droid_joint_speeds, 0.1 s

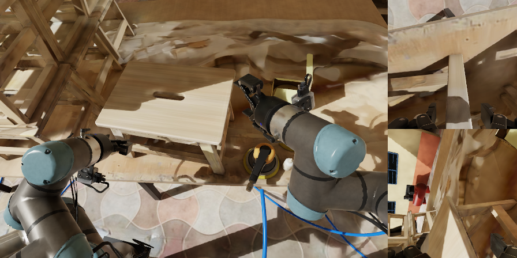R joints 96 -93 137 -193 -61 -110, 483 11 280, 69 56 -46, -31 -34 -89, 87. L joints 57 -141 155 -131 -64 -23, 346 377 171, 59 13 -80, 1 99 17, 65. Camera 77 -3 761, 50 21 -84, 22 -97 -11

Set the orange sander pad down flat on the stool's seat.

[0.11, -0.37, -0.45, 1.55, -0.40, -0.43, 0.00, 0.00, 0.00, 0.00, 0.00, 0.00, 0.00, 0.25]
